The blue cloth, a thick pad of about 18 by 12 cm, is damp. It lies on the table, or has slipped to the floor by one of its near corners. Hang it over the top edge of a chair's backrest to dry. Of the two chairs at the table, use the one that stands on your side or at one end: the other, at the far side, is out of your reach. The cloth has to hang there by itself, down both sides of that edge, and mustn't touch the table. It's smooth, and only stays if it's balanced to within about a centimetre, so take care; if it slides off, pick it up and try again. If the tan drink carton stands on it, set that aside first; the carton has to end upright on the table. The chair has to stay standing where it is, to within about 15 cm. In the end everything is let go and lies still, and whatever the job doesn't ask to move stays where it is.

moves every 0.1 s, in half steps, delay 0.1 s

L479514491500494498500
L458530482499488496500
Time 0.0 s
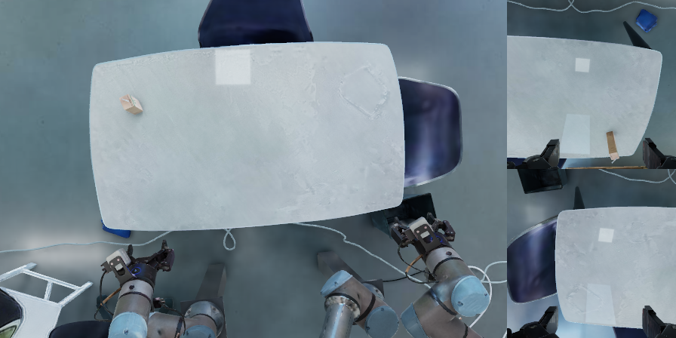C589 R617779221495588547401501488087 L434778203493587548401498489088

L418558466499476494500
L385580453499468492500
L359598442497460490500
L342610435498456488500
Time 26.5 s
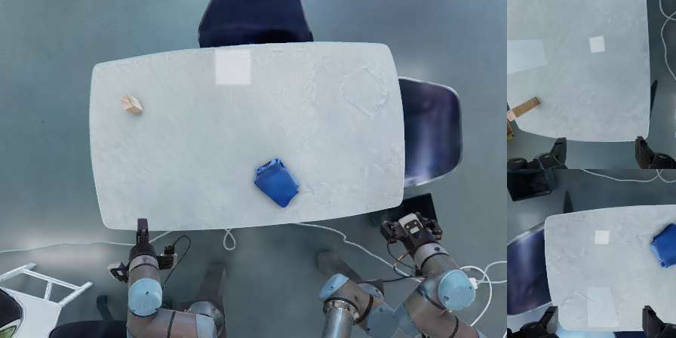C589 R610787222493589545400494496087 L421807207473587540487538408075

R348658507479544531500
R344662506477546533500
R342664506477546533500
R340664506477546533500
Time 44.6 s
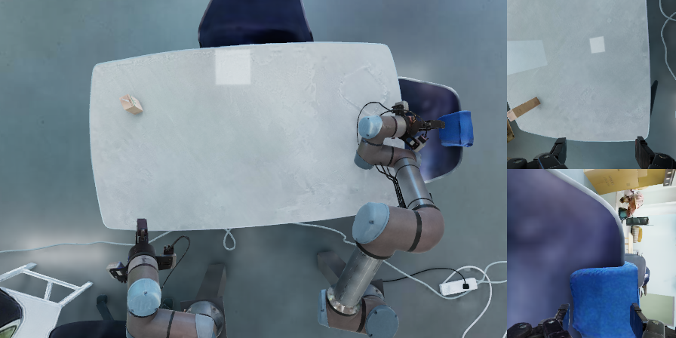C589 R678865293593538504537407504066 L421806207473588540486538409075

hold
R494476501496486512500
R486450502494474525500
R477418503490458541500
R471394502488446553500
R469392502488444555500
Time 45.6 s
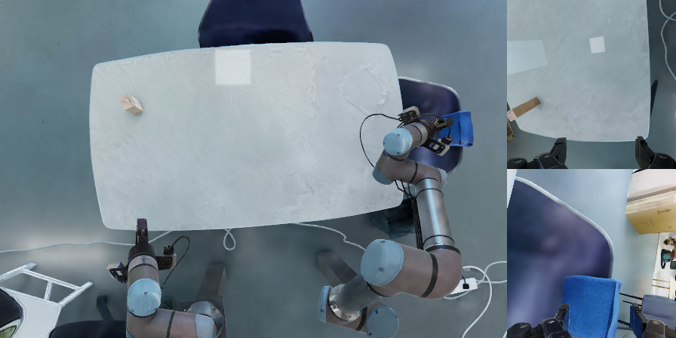C589 R673848293573564526559423525066 L421806207473588540486538409075

R494486499499492506500
R498494500
hold
hold
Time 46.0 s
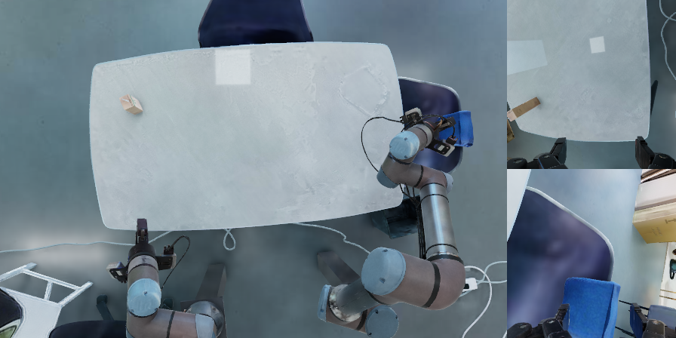C589 R672846293569567529561426528066 L421806207473588540486538409075

hold
hold
hold
hold
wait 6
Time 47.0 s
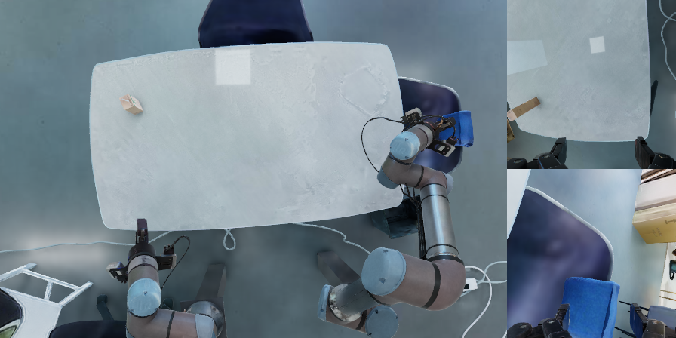C589 R672846293569567529560425528066 L421806207473588540486538409075

hold
hold
hold
hold
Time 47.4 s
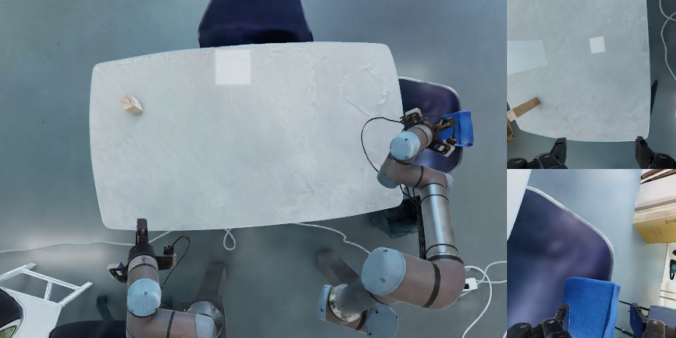C589 R672846293569567529561425528066 L421806207473588540486538409075

done
